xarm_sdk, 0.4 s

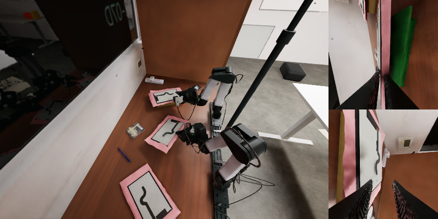R 335 -358 120, 78 -56 -26, 15 -24 96, 40. L 273 7 93, 81 -38 -44, -40 19 -90, 7. Camera 257 492 835, 15 -67 -73, -98 -21 0
right.set_servo_cartesian([335.2, -357.6, 119.8, 105.1, -6.0, 52.6])
right.set_gripper_position(377)
left.set_servo_cartesian([272.7, 6.9, 93.3, -116.2, -0.1, -115.3])
left.set_gripper_position(68)

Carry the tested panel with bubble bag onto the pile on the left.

right.set_servo_cartesian([335.5, -357.6, 119.9, 105.1, -6.0, 52.5])
right.set_gripper_position(379)
left.set_servo_cartesian([278.0, 2.5, 137.8, -113.6, -0.7, -115.7])
left.set_gripper_position(0)
